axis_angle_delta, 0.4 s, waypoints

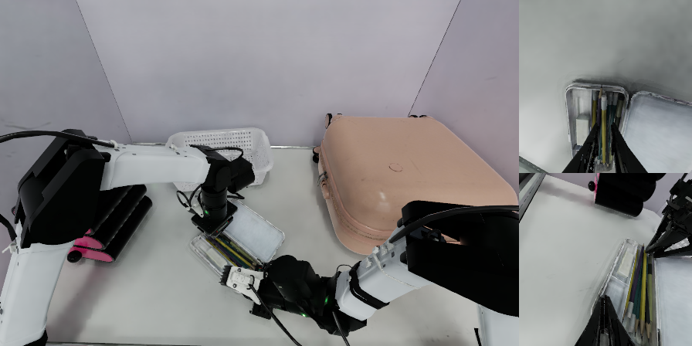R 171 52 26, 37 80 -47, 92 -24 31, 0. L 300 123 43, 4 9 -100, 81 -59 -2, 14. Camera -88 6 601, 75 0 -66, 2 -100 2

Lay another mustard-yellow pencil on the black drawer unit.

right position: 0.0 0.0 0.0; rotation: 0.01 0.59 -0.81 0.1
left position: 0.0 0.2 -0.7; rotation: -0.67 0.45 -0.59 0.1; gripper: 1.3
